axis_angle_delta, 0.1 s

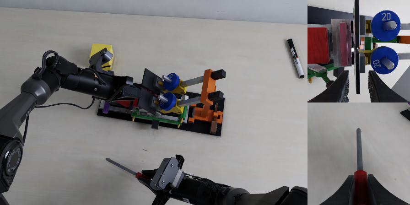R 174 26 68, 25 83 -51, 91 -37 -17, 15. L 373 79 149, 13 -77 -63, -6 -64 77, 24. Camera -1 -14 951, 40 4 -91, 10 -99 0

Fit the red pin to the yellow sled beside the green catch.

right position: 1.0 -1.0 1.9; rotation: 0.28 0.16 -0.95 12.6; gripper: 0.0
left position: 0.0 0.0 0.0; rotation: 0.15 0.41 -0.90 0.1; gripper: 2.5
